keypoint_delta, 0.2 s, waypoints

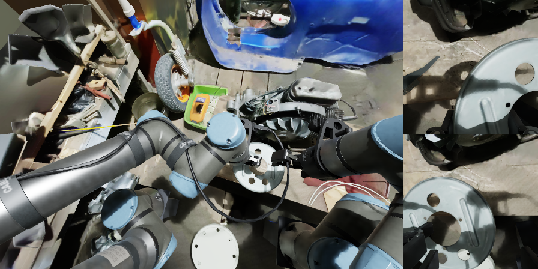R 200 538 99, -20 98 7, 92 21 -34, 88. L 75 616 144, 22 97 3, 91 -20 -35, 60. Camera 850, -10 92 38, 99 11 0

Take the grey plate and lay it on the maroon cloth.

R500500500514504495486497505 L500500500487503505513497495
